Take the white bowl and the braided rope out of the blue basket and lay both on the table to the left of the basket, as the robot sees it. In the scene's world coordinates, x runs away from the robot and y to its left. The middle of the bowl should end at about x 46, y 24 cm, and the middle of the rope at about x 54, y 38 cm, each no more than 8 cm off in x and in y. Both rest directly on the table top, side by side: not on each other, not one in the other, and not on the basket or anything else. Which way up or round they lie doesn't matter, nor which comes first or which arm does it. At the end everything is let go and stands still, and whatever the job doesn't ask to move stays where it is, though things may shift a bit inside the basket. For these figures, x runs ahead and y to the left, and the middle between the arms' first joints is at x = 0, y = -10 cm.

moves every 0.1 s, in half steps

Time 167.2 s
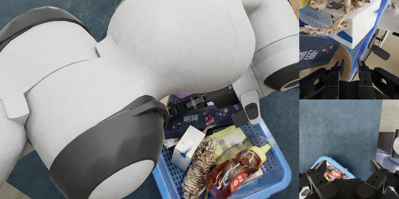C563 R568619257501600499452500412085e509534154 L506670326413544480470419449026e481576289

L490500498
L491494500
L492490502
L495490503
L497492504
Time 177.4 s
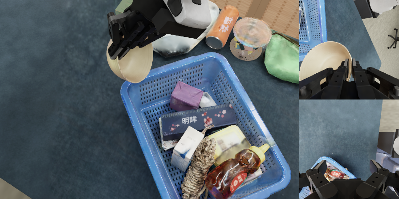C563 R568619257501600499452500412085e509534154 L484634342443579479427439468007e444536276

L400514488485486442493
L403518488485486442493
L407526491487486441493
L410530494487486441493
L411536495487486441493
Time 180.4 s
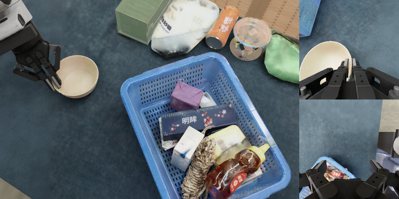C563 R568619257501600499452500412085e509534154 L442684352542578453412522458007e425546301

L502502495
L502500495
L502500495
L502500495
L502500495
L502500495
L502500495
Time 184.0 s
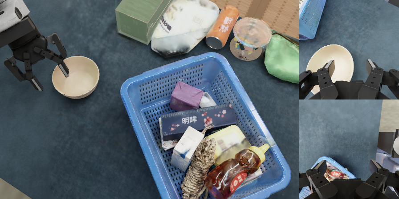C563 R568619257501600499452500412085e509534154 L442677352542576451412521457062e424544297

L518318483
L537338464502482508500
L555372446499464514500
L576422421495448521500
L588460403492440523500
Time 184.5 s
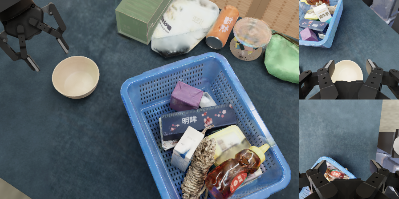C563 R568619257501600499452500412085e509534154 L449652349544578455419513443062e421533279

L601486396493432524500
L608494392493428524500
L608496392495426525500
L605494391495426525500
L600492394495426525500
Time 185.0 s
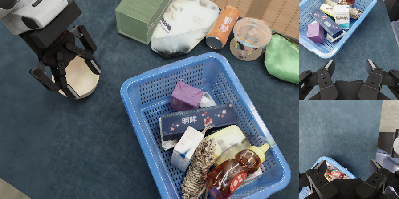C563 R568619257501600499452500412085e509534154 L470651333546583467449494414062e420527260

L596490396495426525500
L591492399495424525500
L589494400496424527500
L586496402496424527500
L583496405496424527500
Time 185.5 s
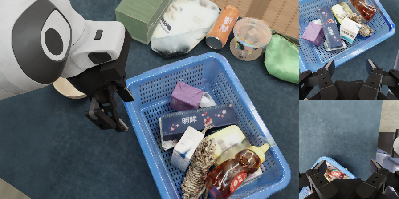C563 R568619257501600499452500412085e509534154 L491650316541589480493481402062e419526243

L581498409495424525500
L579498414495424525500
L576502418495424525500
L576504423495424525500
L565514435497428524500
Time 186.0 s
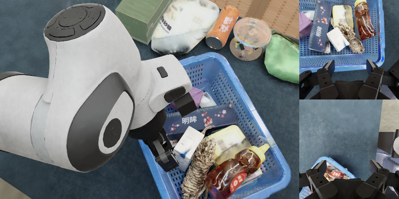C563 R568619257501600499452500412085e509534154 L509650298531594489540477411062e421527235

L559520450497434524500
L551542468501450518500
L546564484501466511500
L538586498501480506500
L530600505501488502500
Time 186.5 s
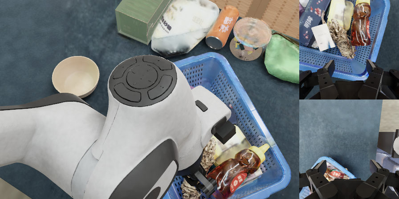C563 R568619257501600499452500412085e509534154 L519656289523597496562482424062e428528238

L523592508500494500500
L518580508
L515562510
L512548509
L509530509
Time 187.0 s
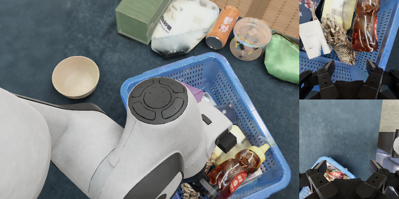C563 R568619257501600499452500412085e509534154 L522669289523597494563481425062e436529254

L505518509
L502508508
L498504510
L496502509506498499500
L494504510506498499500
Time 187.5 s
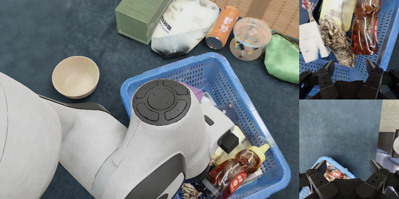C563 R568619257501600499452500412085e509534154 L523670289523597494563480425062e438529257

L492504506
L490506503
L489506501
L493504499
L496500500
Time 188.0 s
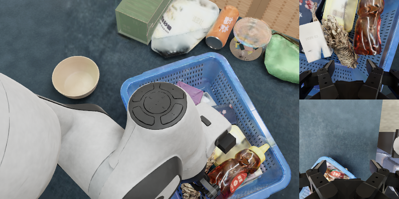C563 R568619257501600499452500412085e509534154 L522671290524597496564482425062e438529257

hold
hold
hold
L502510499500500500488
L504522498497498499488
L505540497497498499490
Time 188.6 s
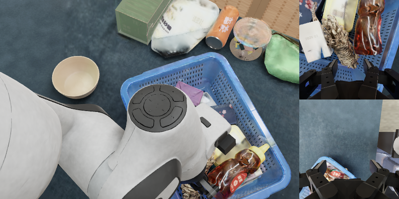C563 R568619257501600499452500412085e509534154 L522671290524597497564482425050e439530259

L507556496496496500500
L506564499
L507566496
L509562495
L509556495
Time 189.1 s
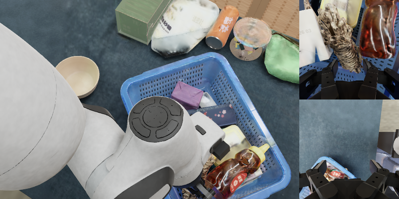C563 R568619257501600499452500412085e509534154 L522681290523597496565481426050e444533269

L510548497
L512542501
L513538502
L514534504
L514524504
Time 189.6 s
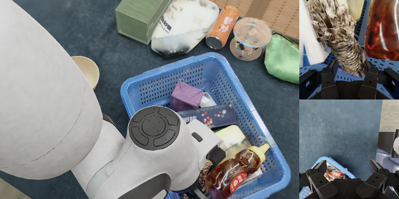C563 R568619257501600499452500412085e509534154 L522687289524597496565481427050e448537274

L514516504
L514510504
L513506507
L510506506
L510506506
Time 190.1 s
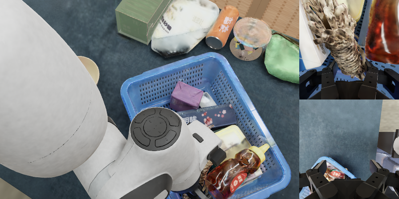C563 R568619257501600499452500412085e509534154 L522688289524597495565481427050e450538275

L509506504
L505506502
L503504501
hold
hold
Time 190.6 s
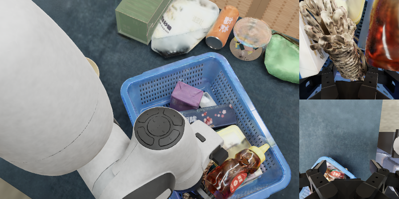C563 R568619257501600499452500412085e509534154 L523689289524597495565481427050e451539275

hold
hold
hold
L500498500500500500460
L500498500500500500460
L500498500500500500460
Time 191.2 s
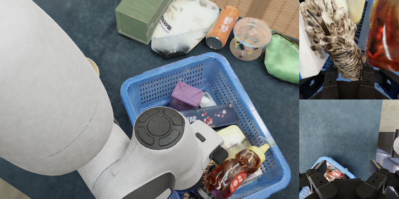C563 R568619257501600499452500412085e509534154 L523689290524597495565480427036e451539275

L500498500500500500462
L497498499500500500467
L497498499500500500467
L497498499500500500467
hold
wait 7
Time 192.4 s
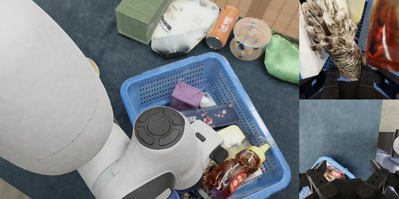C563 R568619257501600499452500412085e509534154 L523689290524597495565480427033e451538275

L495492498500506500490
L490486498500512500490
L483478498500520500490
L477472499501526502490
L471466502503528501490
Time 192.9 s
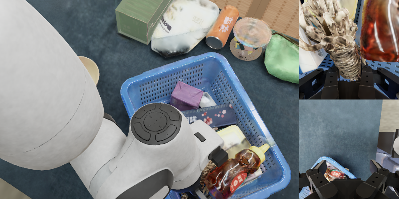C563 R568619257501600499452500412085e509534154 L523687288524597492559479422033e447537276

L470464503503530501490
L471458502504528503490
L473454501502524504490
L478446501502520504490
L482442501504518503490
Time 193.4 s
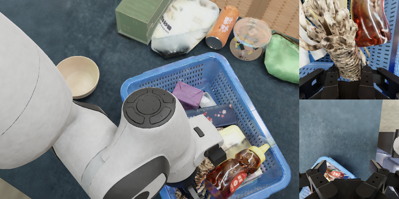C563 R568619257501600499452500412085e509534154 L520679288523597488547478415032e439533270

L485428501504514503490
L488416502504512503490
L490396507506508503490
L498376513510508502490
L485370535509502504490
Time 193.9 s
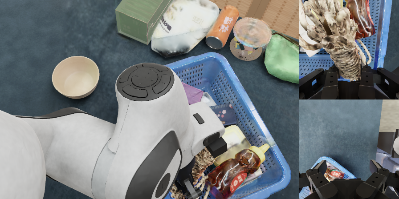C563 R568619257501600499452500412085e509534154 L517668287521597485545477414032e437529245

L469372553507498505490
L441406580500492509490
L420440597495486512490
L407472609491486516490
L402490614486484517490
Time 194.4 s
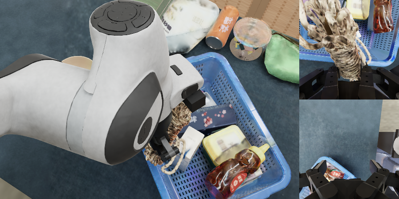C563 R568619257501600499452500412085e509534154 L501654304511599489553485417032e436531227

L406496616483482516490
L414496614481482515490
L421496615481480515490
L424498616481480515490
L425498618480480513490
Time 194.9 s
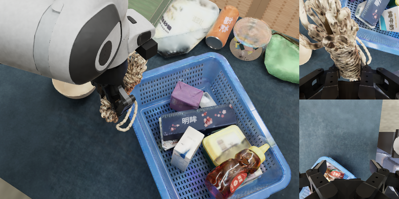C563 R568619257501600499452500412085e509534154 L479654326498599484565489425032e437529244

L426500619480480513490
L425502622481478510490
L424504625481478510490
L422508626481478510490
L420510629482478512490
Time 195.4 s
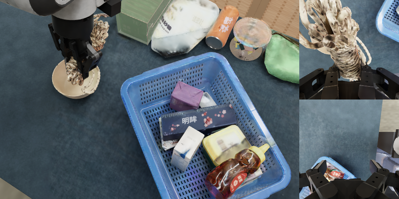C563 R568619257501600499452500412085e509534154 L459654347488596476575493434032e425530269

L418514630482476512490
L416516631483476514490
L416520631482476517490
L416524631483478518490
L425548627481478519490
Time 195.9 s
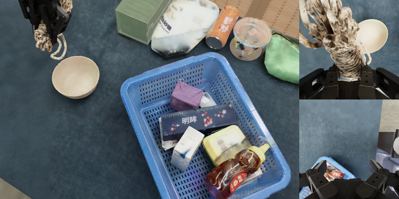C563 R568619257501600499452500412085e509534154 L439655368482593467584497445031e413539290

L428574620482478521490
L447614596485484515490
L465644575489490508490
L487650548491494505490
L499644532495496503490
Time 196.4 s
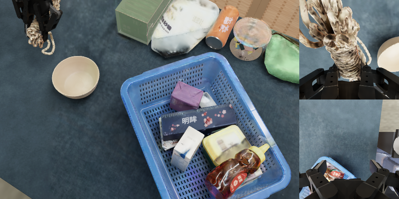C563 R568619257501600499452500412085e509534154 L429674380479589459588499452031e408555309

L507614526
L506586524
L505558522
L501540522
L500532521
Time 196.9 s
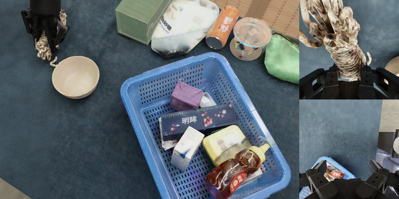C563 R568619257501600499452500412085e509534154 L429687381480589458588498453031e408563315

L499532519
L500528516
L501524515
L501520515
L500516516
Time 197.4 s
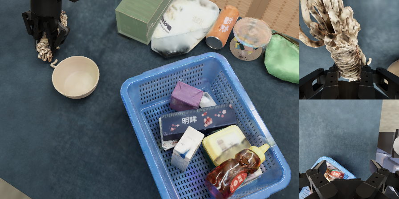C563 R568619257501600499452500412085e509534154 L429689382480589458588498453031e408564316

L500516516
L500514513
L503512510
L501506506
hold
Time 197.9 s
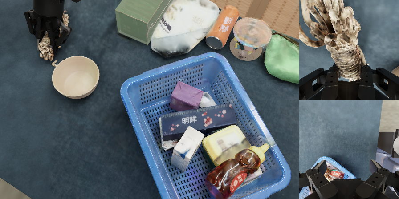C563 R568619257501600499452500412085e509534154 L430691384478589459588500453031e410566317

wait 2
L498498496
L498498496
L498498496
L498498496
L500498496
L500498496
L500498496
L500498496
L500498496
L500498496
L500498496
L500498496
L500498496
L500498496
L500498496500502500540
L500498496500502500540
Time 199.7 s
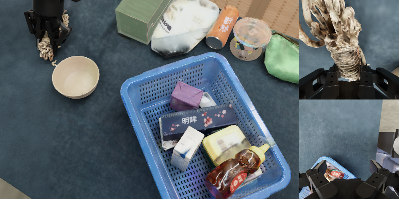C563 R568619257501600499452500412085e509534154 L429691384478588459588500453034e410566317

L501498497500502500540
L499498498500500500532
L500496500500500500524
L498496501500500500515
L498496501500500500507
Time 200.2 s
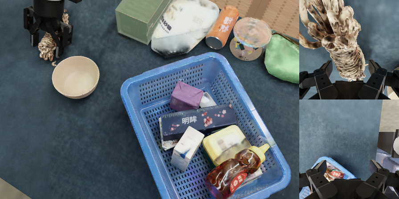C563 R568619257501600499452500412085e509534154 L429691383478588459588500453070e410566317

hold
hold
hold
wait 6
L504490503
L505480504
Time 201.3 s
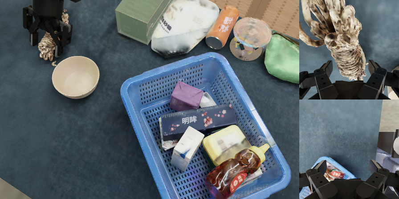C563 R568619257501600499452500412085e509534154 L429691383478588459588500453070e410565317

L506454508
L509432513
L510408515
L512390518
L513394516
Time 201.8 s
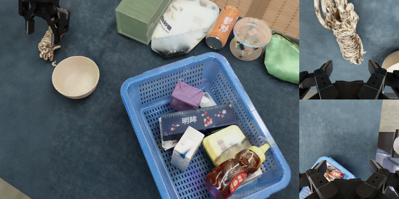C563 R568619257501600499452500412085e509534154 L430678385476588459588501452070e411560313

L512402514
L512430509
L511454508
L512480505
L512494505
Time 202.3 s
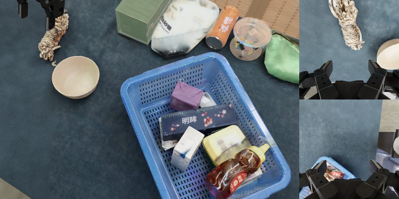C563 R568619257501600499452500412085e509534154 L430665386476588460588502452070e412555310

L512502505
L512502505
L512502505
L512502505
L510502506
L506502508
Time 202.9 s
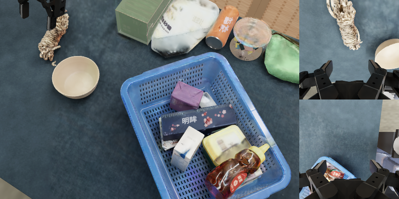C563 R568619257501600499452500412085e509534154 L431665386478588459588500453070e412555310

L504504507
L503506505
L500506504
L499506503
hold
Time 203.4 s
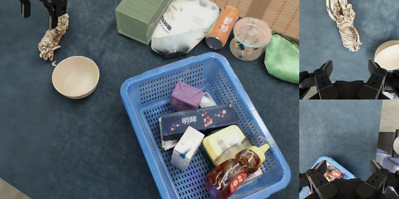C563 R568619257501600499452500412085e509534154 L431666387478588459588500453070e413556310

hold
hold
hold
hold
hold
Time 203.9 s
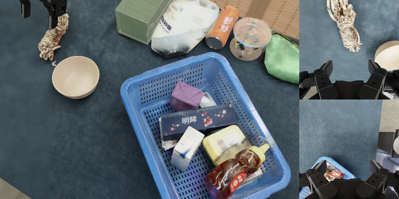C563 R568619257501600499452500412085e509534154 L431666387478588459588500453070e413556311

hold
hold
hold
hold
hold
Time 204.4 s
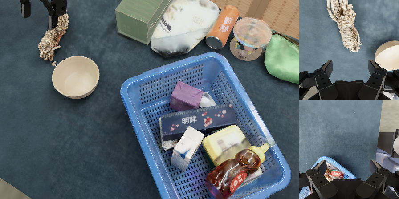C563 R568619257501600499452500412085e509534154 L431666387478588459588500453070e413556311

hold
hold
hold
hold
hold
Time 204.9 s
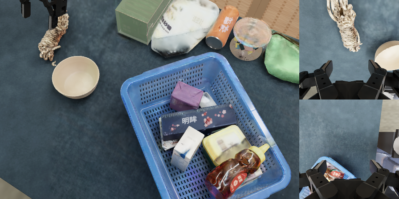C563 R568619257501600499452500412085e509534154 L431666387478588459588500453070e413556311

done
